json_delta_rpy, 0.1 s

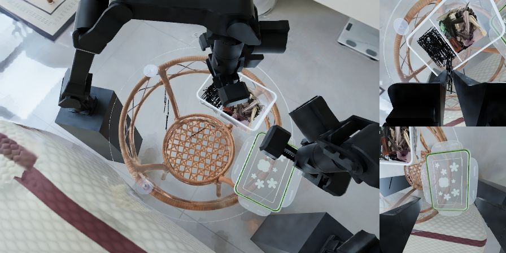R 104 -176 130, 4 16 -99, 1 -99 -16, 86. L 204 61 139, 1 1 -100, -68 -74 -2, 7. Camera -114 -41 721, 29 17 -94, 51 -86 0

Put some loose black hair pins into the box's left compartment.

{"left": {"position": {"x": -2.9, "y": -1.5, "z": -1.4}, "rotation": {"roll": 0.3, "pitch": -0.1, "yaw": -1.1}, "grip": 0.00}}
